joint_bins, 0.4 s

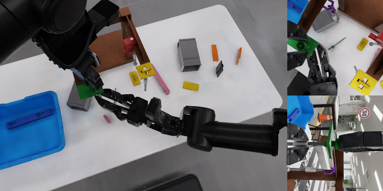R joints -36 -31 82 -82 -41 -28 -12, 488 76 201, 68 73 1, 73 -68 0, 13. L joints -106 14 -98 -70 90 88 -13, 492 78 295, 0 0 -100, -83 -56 0, 22. Camera 227 17 817, 33 -11 -94, -32 -95 0

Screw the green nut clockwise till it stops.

128 128 128 128 128 128 128 0 103 136 85 81 65 78 43 0
